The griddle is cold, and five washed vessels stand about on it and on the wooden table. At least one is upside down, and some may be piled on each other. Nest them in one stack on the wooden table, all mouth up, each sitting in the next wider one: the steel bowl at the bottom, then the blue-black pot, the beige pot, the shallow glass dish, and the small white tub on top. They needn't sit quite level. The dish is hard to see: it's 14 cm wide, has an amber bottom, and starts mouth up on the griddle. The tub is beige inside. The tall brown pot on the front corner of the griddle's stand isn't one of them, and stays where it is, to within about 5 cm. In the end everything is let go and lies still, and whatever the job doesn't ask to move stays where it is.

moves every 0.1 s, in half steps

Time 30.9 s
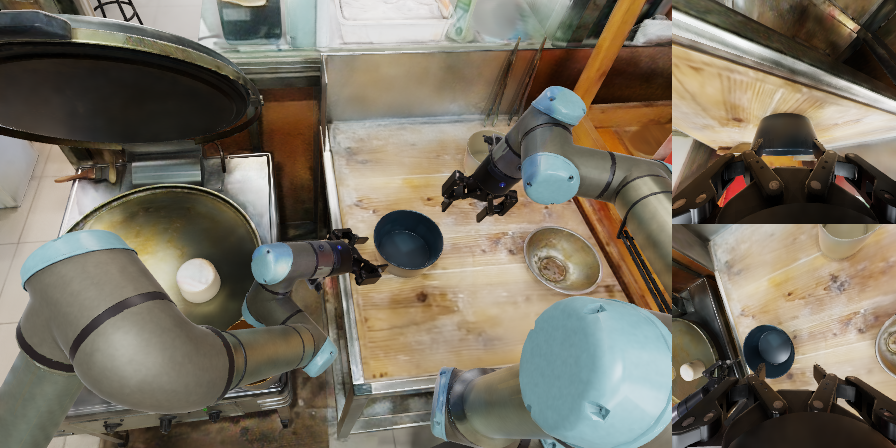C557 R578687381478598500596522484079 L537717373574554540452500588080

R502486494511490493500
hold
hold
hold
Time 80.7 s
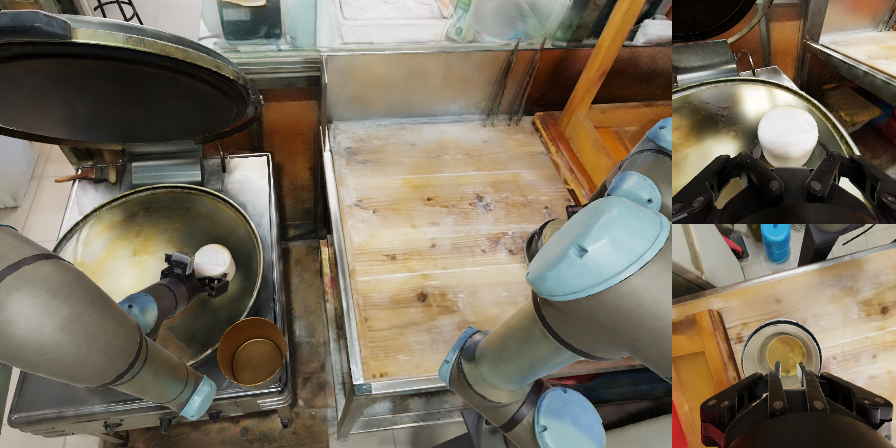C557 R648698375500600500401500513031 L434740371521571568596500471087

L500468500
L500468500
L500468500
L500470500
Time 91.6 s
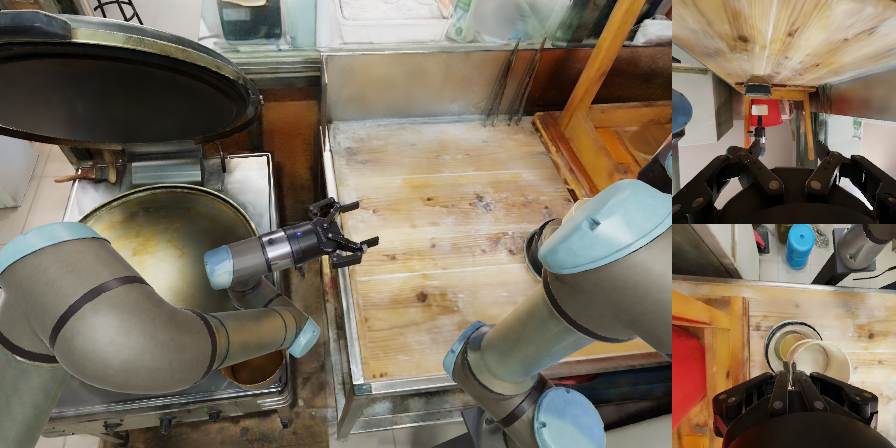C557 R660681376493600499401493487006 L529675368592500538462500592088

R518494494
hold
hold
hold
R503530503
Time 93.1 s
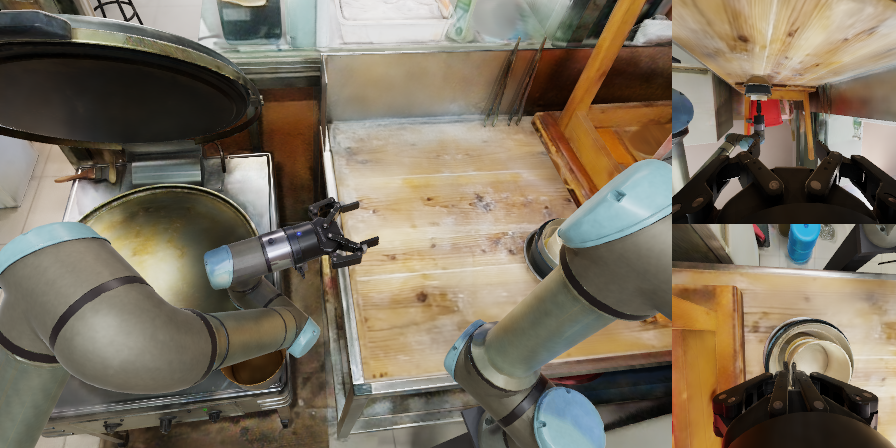C557 R662704375494600499401494488006 L529675368592500538462500592088

R500500500500500500521
R500490500500500500521
R500480500500500500512
R503472500
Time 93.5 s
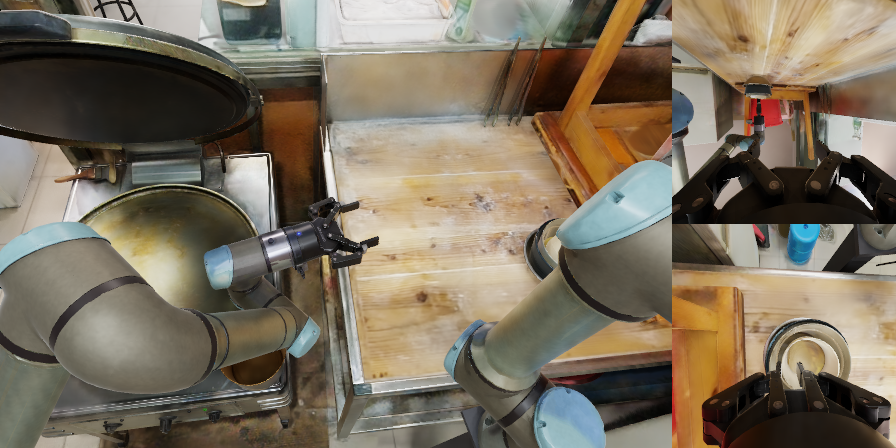C557 R662702375493600499401493488027 L529675368592500538462500592088

R503470500
R503470500
R502470501
R502482501
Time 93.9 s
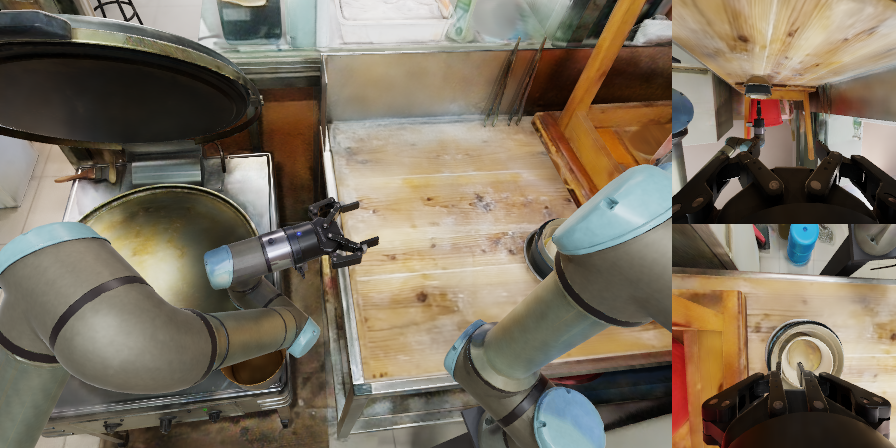C557 R662697375493600499401493488028 L529675368592500538462500592088

R500492500
hold
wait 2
R494474488
R479418460
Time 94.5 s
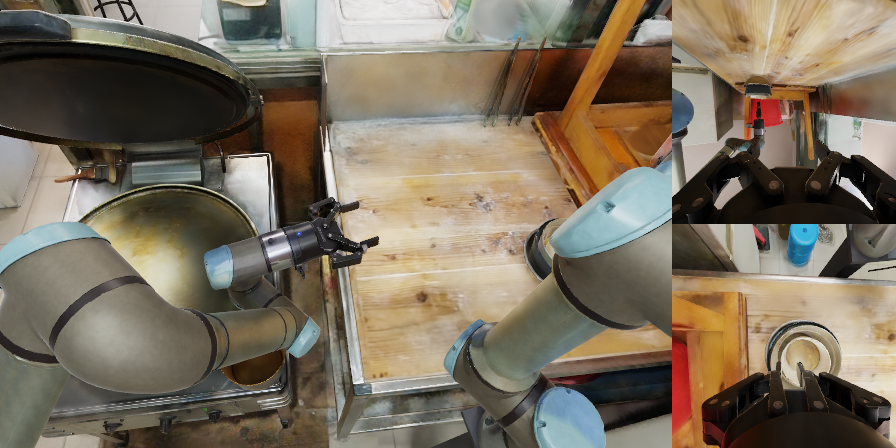C557 R661694374493600499401493488028 L529675368592500538462500592088

R462370433
R460380434
R478436464
R495482491
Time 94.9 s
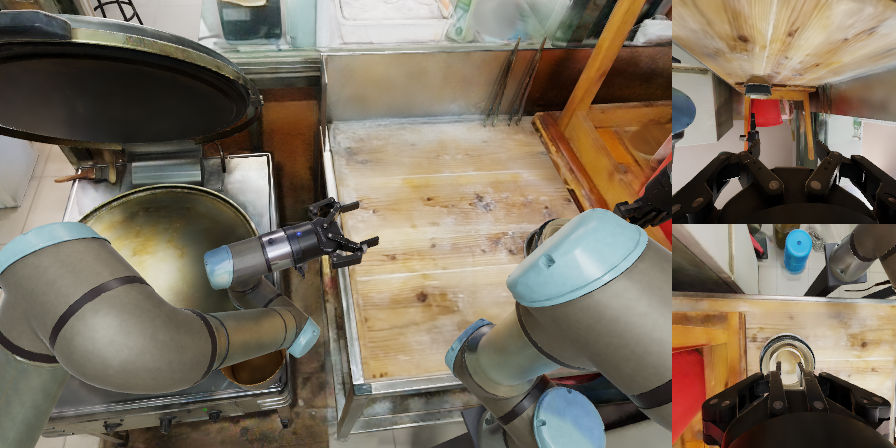C557 R656677365494600499401493488028 L529675368592500538462500592088

hold
hold
hold
hold
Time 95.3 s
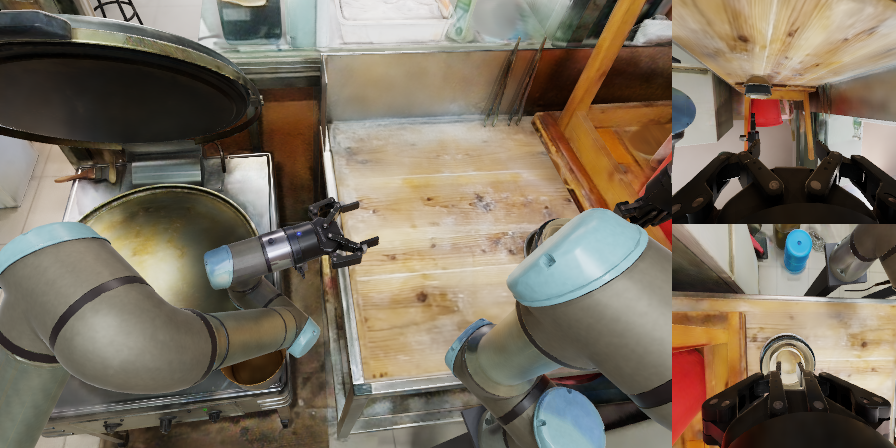C557 R656676365494600499401494488028 L529675368592500538462500592088

hold
hold
hold
hold
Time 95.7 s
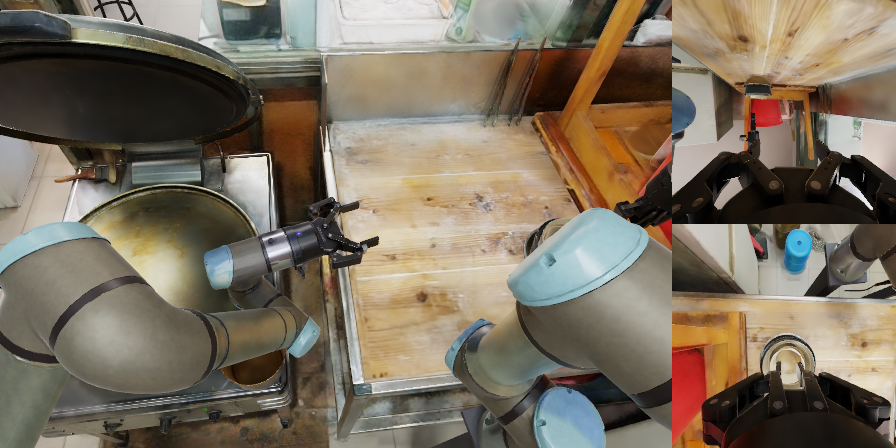C557 R656676365494600499401494488028 L529675368592500538462500592088

hold
hold
hold
hold
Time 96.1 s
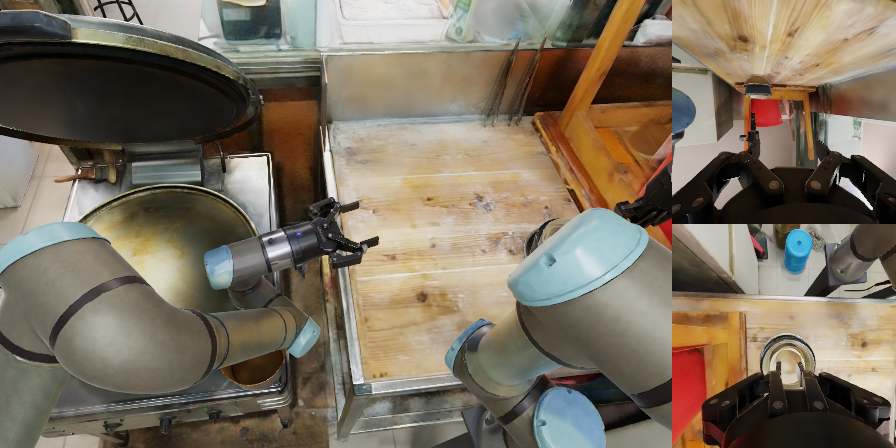C557 R656676365494600499401494488028 L529675368592500538462500592088

done
